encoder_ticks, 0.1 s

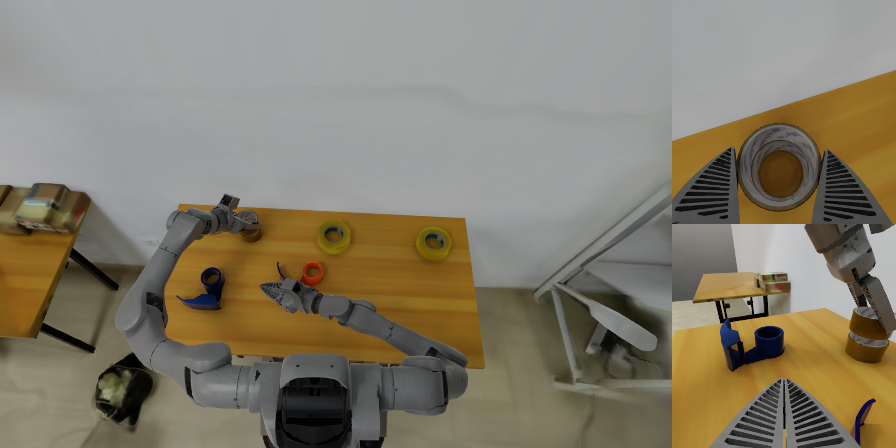R joints -58 -36 -55 -129 31 -38 0, 386 211 95, 39 82 -42, 91 -42 0, 0. L joints 28 61 38 -94 -62 63 -8, 657 305 102, 53 -24 -81, -42 -91 -1, 99. Camera -127 -32 1378, 52 0 -86, 1 -100 1
1393,1637,1423,581,2404,1616,2046,0,2363,2747,2478,977,1338,2767,1951,99

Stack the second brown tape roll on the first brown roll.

1361,1607,1464,546,2414,1610,2040,0,2363,2743,2482,982,1343,2759,1950,70
